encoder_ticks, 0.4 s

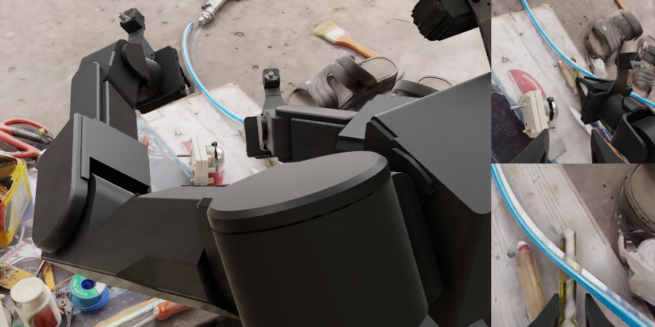R joints -44 -6 23 -23 -30 -34 19, 637 -152 17, 64 -24 -73, -36 -93 0, 19. L joints 54 -9 -45 44 70 -14 -54, 629 13 191, 30 -68 -67, -50 -71 51, 31. Camera -296 421 945, 65 -37 -67, -49 -87 0
1544,1978,2313,1788,1708,1662,2261,19,2664,1950,1539,2543,2841,1894,1433,31

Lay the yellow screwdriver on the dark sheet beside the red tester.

1541,1975,2311,1802,1707,1664,2251,12,2664,1950,1539,2543,2841,1894,1433,30
